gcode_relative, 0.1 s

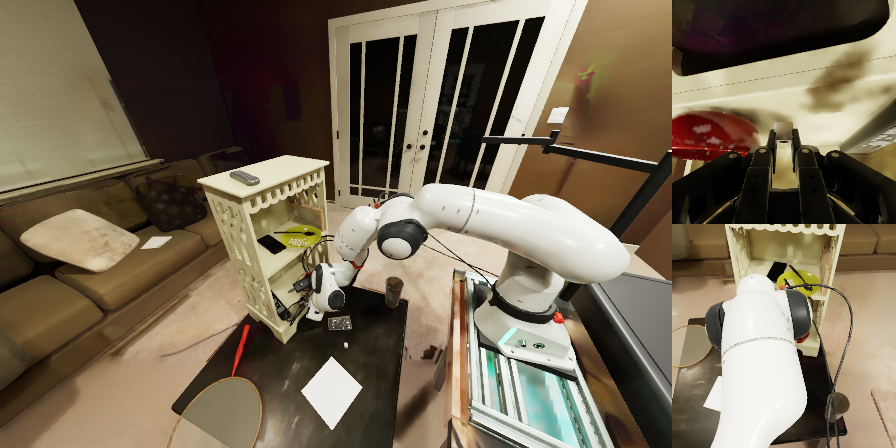R 731 0 135, 69 -34 -64, 44 90 -1, 16. Camera 255 553 967, 40 -76 -51, -90 -44 -4

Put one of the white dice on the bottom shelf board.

G91 G1 X3.2 Y-0.8 Z-1.7 A0.0 B0.0 C0.0 S0.0
